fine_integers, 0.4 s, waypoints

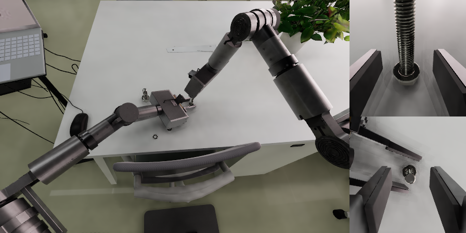R 604 -39 85, 20 19 -96, 70 -71 1, 28. L 601 -33 18, 39 -86 -34, -91 -42 0, 36. Camera 207 97 560, 52 -9 -85, -10 -99 5
60435,-3946,8496,-27880,-11491,-4008,2804,60056,-3331,1840,18188,-11681,12769,3557

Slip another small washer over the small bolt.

60543,-4035,9543,-27909,-11496,-4041,2803,57332,10716,5918,18232,-11474,12892,3588
